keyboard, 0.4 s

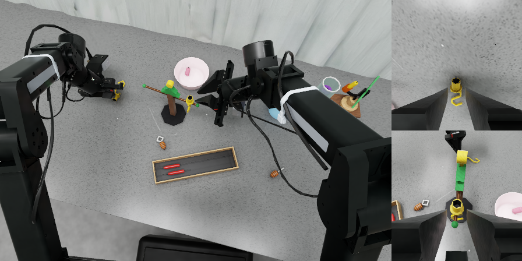R 20 575 318, -75 64 18, 22 -1 97, 25. L -261 699 389, 23 96 16, -96 20 18, 27. Camera 743, 2 93 36, 100 -2 0

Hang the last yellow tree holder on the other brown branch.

L> d1 f4 w1 x1
